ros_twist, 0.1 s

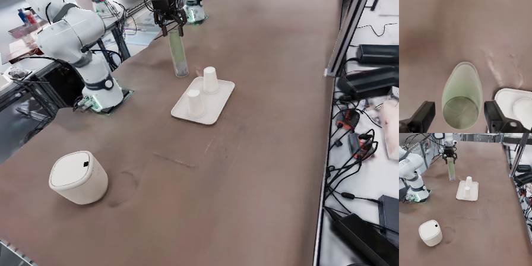R 248 322 215, -1 -2 -100, 99 17 -1, 63. Camera 841 -537 651, -36 56 -75, 90 41 -12

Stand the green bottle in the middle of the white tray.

twist: {linear: {x: -0.004, y: 0.002, z: 0.003}, angular: {x: 0.00, y: 0.00, z: 0.00}}
gripper: {position: 0.063}
